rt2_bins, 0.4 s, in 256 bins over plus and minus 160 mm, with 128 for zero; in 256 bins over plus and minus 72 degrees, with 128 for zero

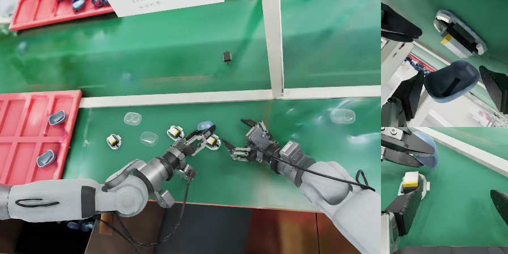R 506 -47 21, 57 74 -35, 79 -61 0, 80. L 506 28 34, 79 -46 -41, 12 77 -63, 63. Camera 145 -196 846, 39 29 -87, 12 -96 -27

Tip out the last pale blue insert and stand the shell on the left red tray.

0 123 122 133 128 128 128 54 128 128 128 128 128 128 145
